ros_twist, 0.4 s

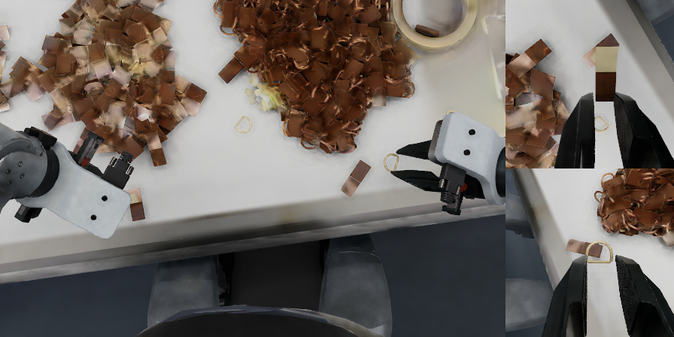R 187 -150 62, 15 76 -63, 94 -31 -16, 20. L 162 185 65, -10 -23 -97, -87 49 -2, 13. Camera 133 -6 715, 8 3 -100, -1 -100 -3

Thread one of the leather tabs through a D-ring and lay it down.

right_twist: {linear: {x: 0.001, y: 0.035, z: 0.013}, angular: {x: 0.22, y: -0.02, z: 0.13}}
right_gripper: {position: 0.000}
left_twist: {linear: {x: 0.013, y: -0.058, z: 0.012}, angular: {x: -0.05, y: 0.02, z: 0.18}}
left_gripper: {position: 0.000}
